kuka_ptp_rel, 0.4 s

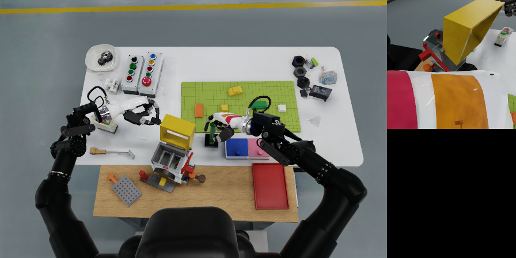R joints 79 -37 4 81 -44 19 -8, 440 -58 218, -36 82 -44, 93 37 -8, 37, tips -71 108 181, -80 174 201, -69 120 145, -87 120 134, -108 124 127. L joints -61 31 -37 -47 76 -43 -33, 470 121 267, -53 -83 -20, 85 -51 -14, 17, tips -1 144 170, 5 186 182, 17 144 132, 32 153 122, 53 161 116. Camera 19 -29 1207, 41 2 -91, 2 -100 -2

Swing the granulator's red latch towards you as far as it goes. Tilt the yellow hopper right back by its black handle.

R: PTP_REL {A1 1.67, A2 4.26, A3 -1.01, A4 -8.26, A5 -7.54, A6 4.14, A7 8.26}
R: GRIP(43.5)
L: GRIP(4.6)
